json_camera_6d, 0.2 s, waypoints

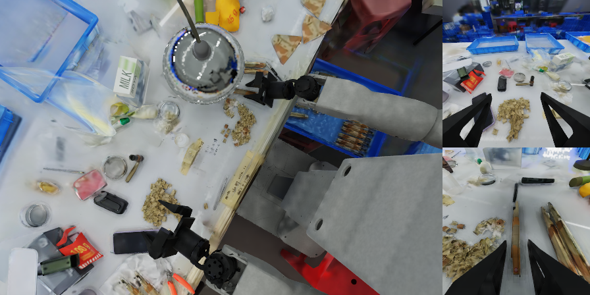R 95 -201 855, -80 -12 59, 20 -98 8, 38. L -175 185 626, -83 -41 39, 48 -87 10, 89. Camera 868, 0 -8 -100
{"right": {"position": [0.095, -0.201, 0.855], "rotation": [-0.566, -0.180, -0.805, 0.200, -0.977, 0.078], "gripper": 0.038}, "left": {"position": [-0.175, 0.185, 0.626], "rotation": [-0.302, -0.266, -0.915, 0.477, -0.874, 0.097], "gripper": 0.089}}

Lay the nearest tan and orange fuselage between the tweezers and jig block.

{"right": {"position": [0.090, -0.200, 0.861], "rotation": [-0.565, -0.177, -0.806, 0.192, -0.978, 0.080], "gripper": 0.037}, "left": {"position": [-0.175, 0.185, 0.626], "rotation": [-0.302, -0.266, -0.915, 0.477, -0.874, 0.097], "gripper": 0.089}}
